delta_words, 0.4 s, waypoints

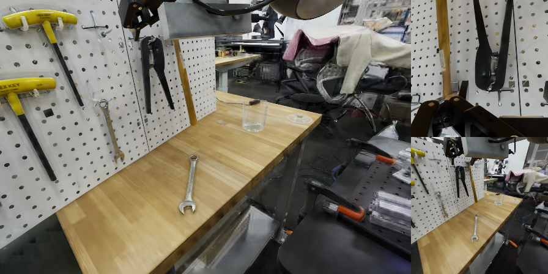R -97 13 453, -45 55 70, -85 -1 -53, 88. Camera 338, -2 49 87, 100 3 0

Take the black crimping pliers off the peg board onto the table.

R left 36 down 61 away 78 tipaway 2 cw 3 tipleft 1
